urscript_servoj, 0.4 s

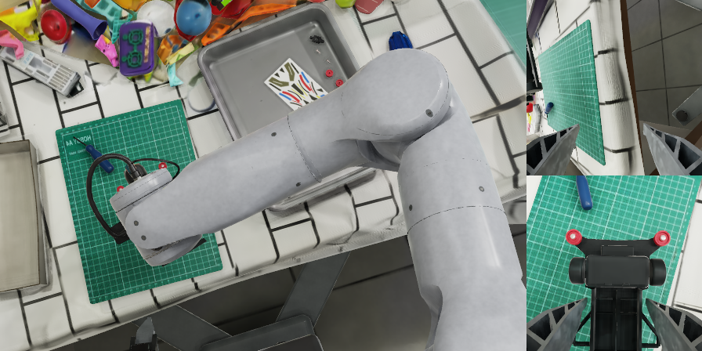R joints -16 -79 -20 -100 143 4 -70, 323 79 76, 25 6 -97, 24 -97 1, 52. L joints 165 -82 -83 -128 95 2 -5, 145 149 43, 73 -13 -67, -66 12 -74, 58. Camera 95 -18 1105, 22 -7 -97, -29 -96 0
servoj([-0.2721, -1.3816, -0.3416, -1.7454, 2.5018, 0.0647, -1.2200]) # right
rq_move(87) # right
servoj([2.8838, -1.4359, -1.4491, -2.2389, 1.6508, 0.0333, -0.0858]) # left
rq_move(67) # left

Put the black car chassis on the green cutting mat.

servoj([-0.3241, -1.5818, -0.3223, -1.5351, 2.5197, 0.0789, -1.2268]) # right
rq_move(221) # right
rq_move(66) # left
